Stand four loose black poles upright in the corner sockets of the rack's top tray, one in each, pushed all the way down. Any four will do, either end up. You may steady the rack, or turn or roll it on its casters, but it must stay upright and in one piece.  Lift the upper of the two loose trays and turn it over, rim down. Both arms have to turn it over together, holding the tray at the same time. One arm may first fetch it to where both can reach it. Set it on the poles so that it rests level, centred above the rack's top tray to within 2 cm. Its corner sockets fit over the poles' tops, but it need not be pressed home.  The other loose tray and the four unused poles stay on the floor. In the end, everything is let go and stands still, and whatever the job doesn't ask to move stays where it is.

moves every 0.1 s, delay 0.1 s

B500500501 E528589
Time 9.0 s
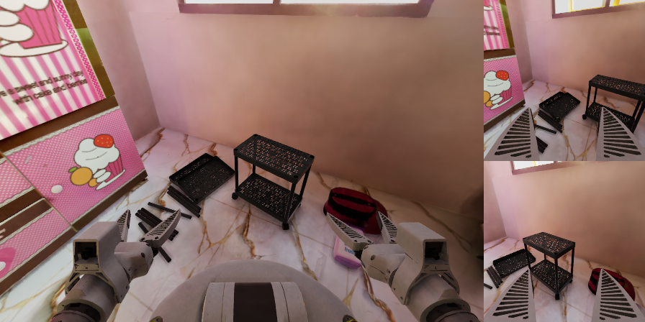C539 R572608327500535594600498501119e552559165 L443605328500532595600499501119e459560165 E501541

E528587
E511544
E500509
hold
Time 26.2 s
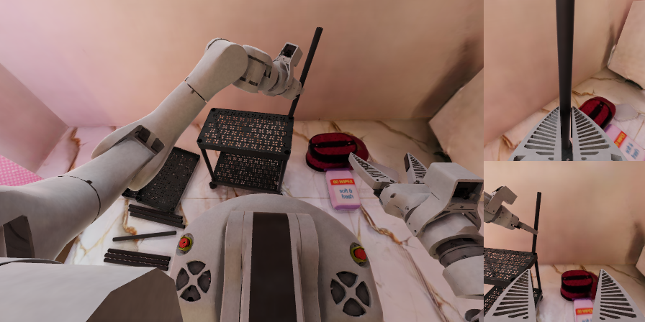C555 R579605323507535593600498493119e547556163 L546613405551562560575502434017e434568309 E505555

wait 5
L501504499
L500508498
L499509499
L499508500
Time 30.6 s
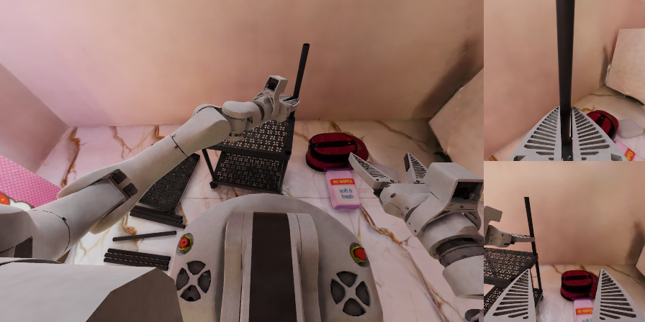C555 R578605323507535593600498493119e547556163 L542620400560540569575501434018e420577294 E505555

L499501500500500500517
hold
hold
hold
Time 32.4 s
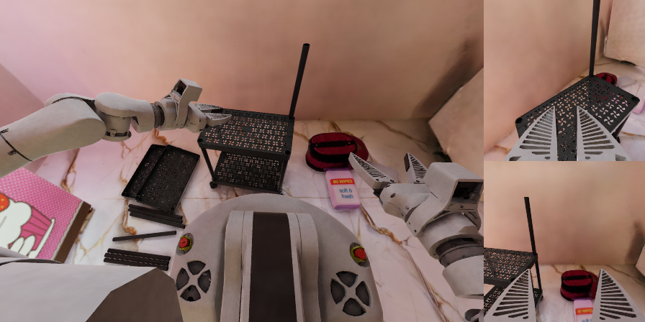C555 R578605323507535593600498493119e547556163 L476614379556557561566514426035e381537262 E505555

L424533462491506512500e493503458
L420540457489506513500e493516456
L424541459489503511500
L435531466493504511500
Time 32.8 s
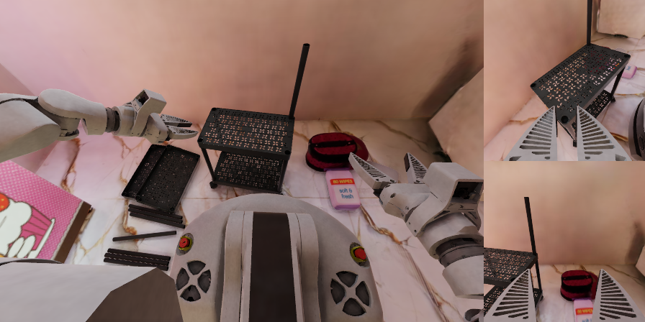C555 R578605323507535593600498493119e547556163 L447622368550571550555519419035e379535248 E505555

L439532466494505512500
L443536464493505513500
L445538464493506514500e500505487
L449540463493507514500e500506489
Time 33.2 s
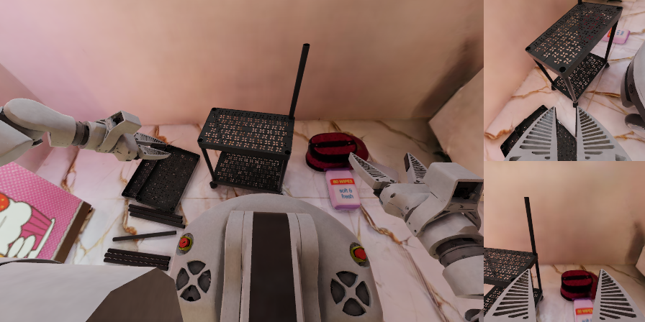C555 R579605323507535593600498493119e547556163 L422635354539583540544521413035e378535241 E505555

L453540465494506514500
L456545463494507515500
L459548460493507515500
L462550460493507515500
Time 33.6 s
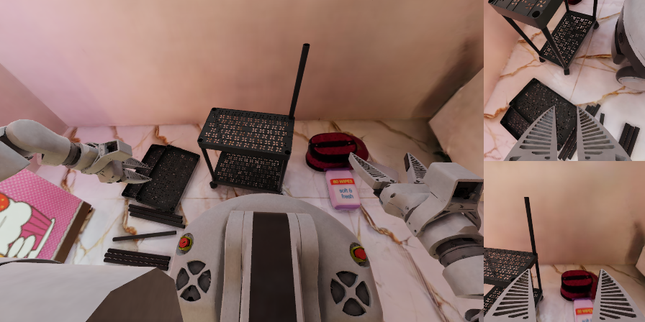C555 R579605323507535593600498493119e547556163 L403652340523593529530522407035e378536238 E505555

L462550461494508515500e501506502
L462549462494508516500e501509503
L463546466495507515500
L462544468495507515500
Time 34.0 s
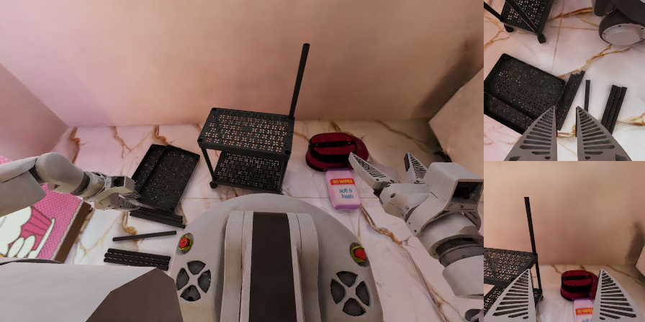C555 R579605323507535593600498493119e547556163 L388673323504598518514517402035e378537240 E505555

L460545467494507516500
L459544469495507517500e504522511
L457541476496508517500e505533502
L464542479497506515500
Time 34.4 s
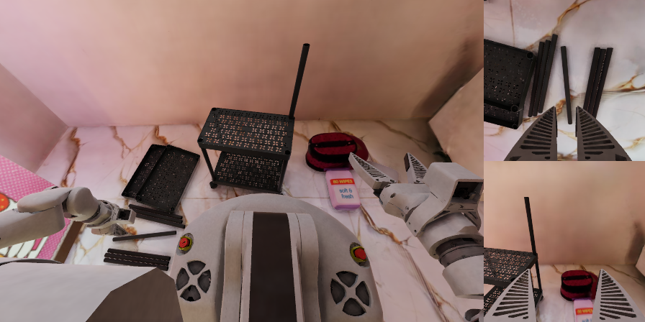C555 R579605323507535593600498493119e547556163 L372694304482598508498508400035e380543246 E505555

L462541482498506515500
L469541491499505512500
L477542495500503508500
L488538503501501504500
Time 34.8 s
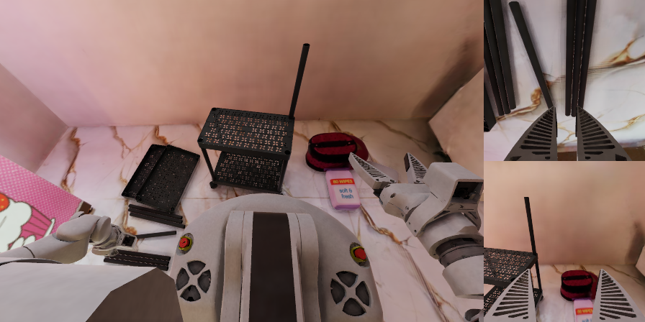C555 R579605323507535593600498493119e547556163 L357713292464593504488500401035e384559247 E505555

L494535504
L498527507
L499521506
L501511505
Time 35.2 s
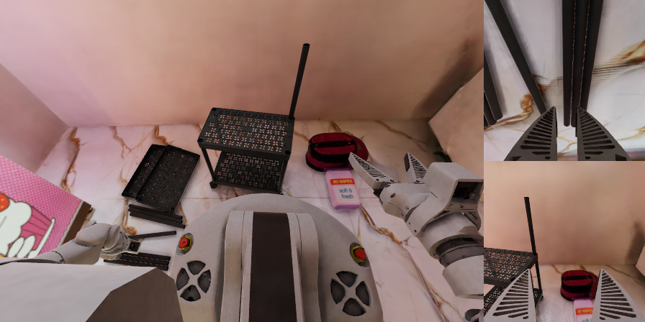C555 R579605323507535593600498493119e547556163 L354726292461592504487499401035e390571249 E505555

L502503504
L501501503
L501501502
L501501502
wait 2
L500506501
L500511500
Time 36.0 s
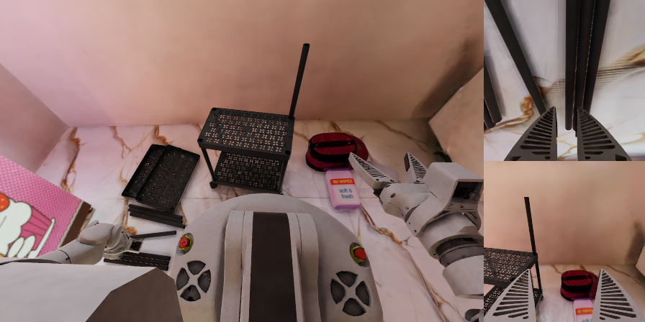C555 R579605323507535593600498493119e547556163 L354728293462592505487500401035e392573250 E505555

L501510501
L501508502
L504505502
L507504501
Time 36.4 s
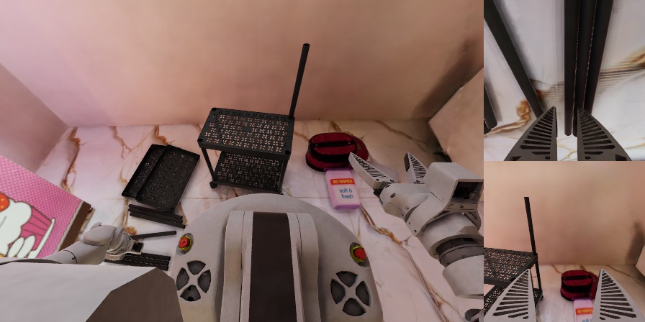C555 R579605323507535593600498493119e547556163 L354731292462592505487500401035e394576251 E505555

L508503500
L509502500
L509503499
L508503498
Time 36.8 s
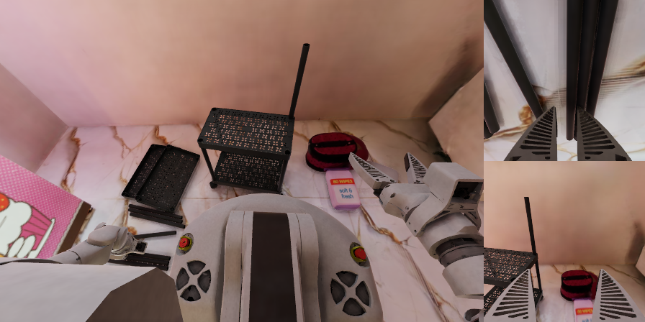C555 R579605323507535593600498493119e547556163 L357732293462592505487501401035e394577251 E505555

L507504498
L507504499
L504502499
hold
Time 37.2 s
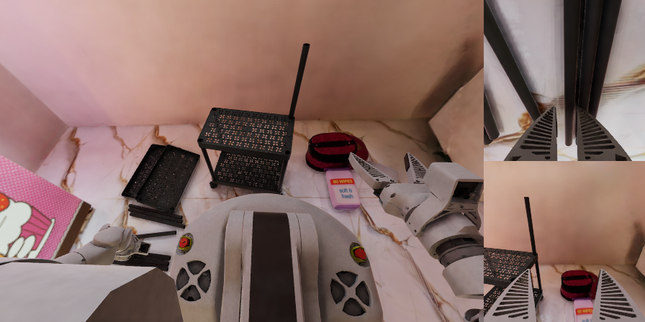C555 R579605323507535593600498493119e547556163 L360734292462592505487500401035e395578251 E505555

hold
hold
L500502500
L501504500
L500505500
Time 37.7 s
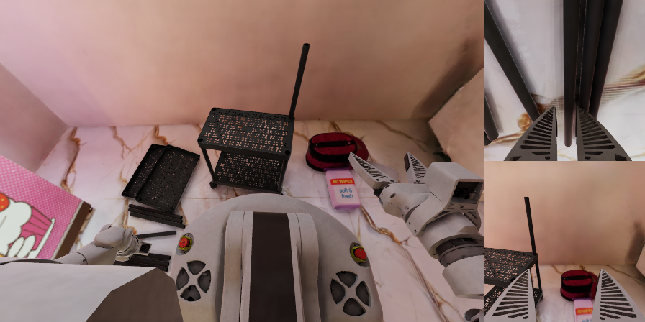C555 R579605323507535593600498493119e547556163 L360734292462592505487500401035e396578251 E505555

L501505502
L501503502500501500465
L501501502500501500465
L501500501500500500484
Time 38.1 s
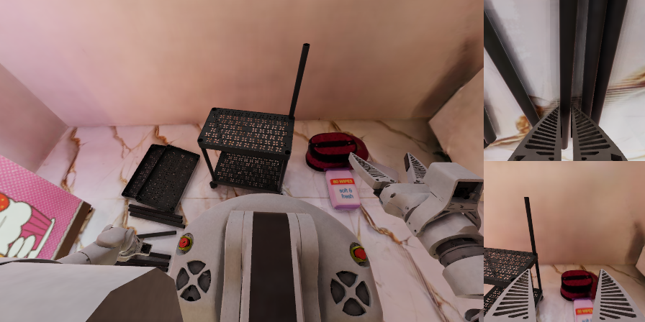C555 R579605323507535593600498493119e547556163 L360735292461592505487500401017e397579252 E505555

L500500501500500500484
L500500501500500500484
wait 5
L500486500
L501472500
L502452505501499498490
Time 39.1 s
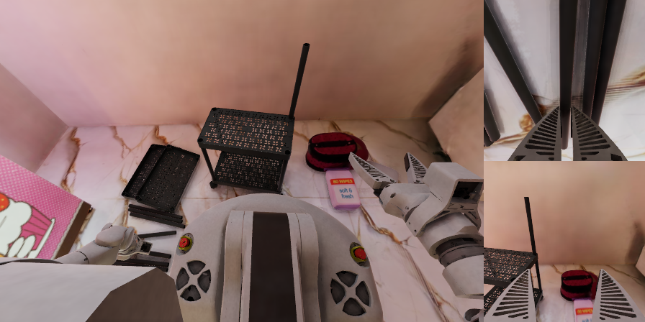C555 R579605323507535593600498493119e547556163 L361732293462592505487500401017e394576251 E505555

L506439508501498497490
L512438517501498494490
L520443523501497491490
L523446528501497490490
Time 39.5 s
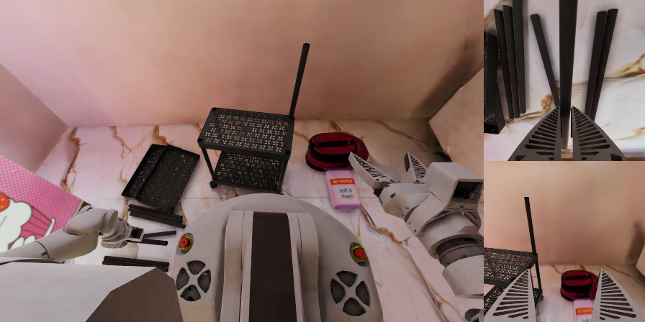C555 R579605323507535593600498493119e547556163 L365708301469595507492504400017e384559247 E505555

L525449528501496490490
L526450528501496490490e494478489
L527451528501497489490e496489483
L530455524501496488490
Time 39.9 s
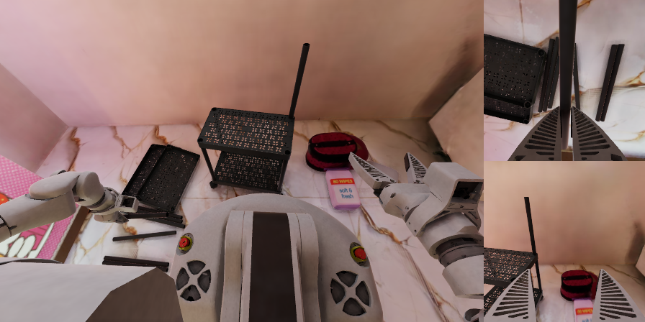C555 R579605323507535593600498493119e547556163 L374685317482598509500509400017e380545247 E505555

L531453528501495488490
L530450533502495488490
L528447538503495488490
L528447539503495489490
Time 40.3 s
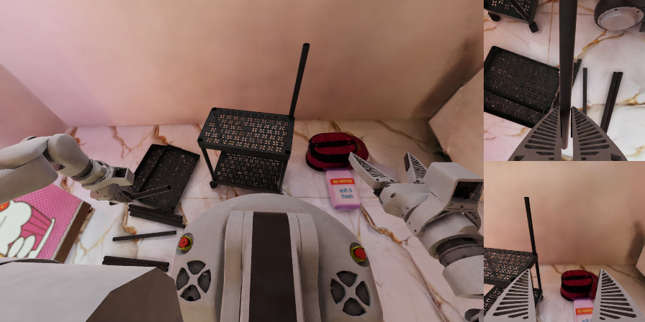C555 R579605323507535593600498493119e547556163 L386665329499599510509510401017e379541245 E505555

L527445540504495489490
L525443542504495489490
L525444541504495489490e501478519
L525443543504494490490e502474521
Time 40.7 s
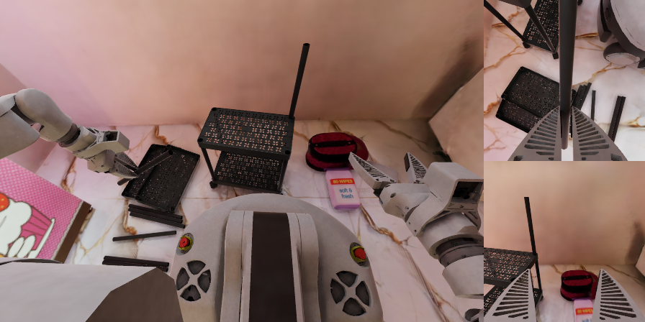C555 R579605323507535593600498493119e547556163 L397644343515598514518511402017e379537250 E505555

L524444541504494490490
L529444540504495489490
L533445539504494489490
L539446538505494490490
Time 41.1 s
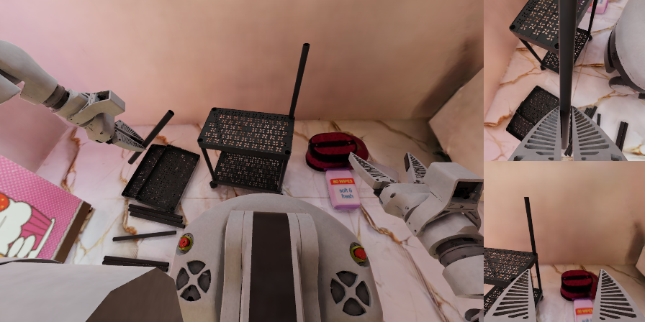C555 R579605323507535593600498493119e547556163 L410624357530594519528510404017e380528258 E505555

L544449535505494490490
L553453530506494489490
L559452530507494489490e499516508
L566470515504495489490e499529509
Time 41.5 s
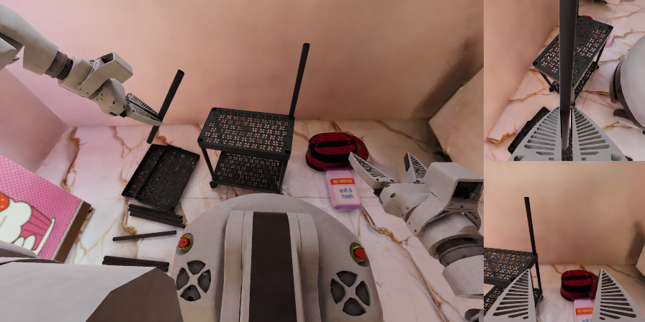C555 R578605323507535593600498493119e547556163 L429607368541587526538510408017e381525263 E505555

L572473512505496489490
L573485502504496490490
L573492497503496491490
L573499491502497492490
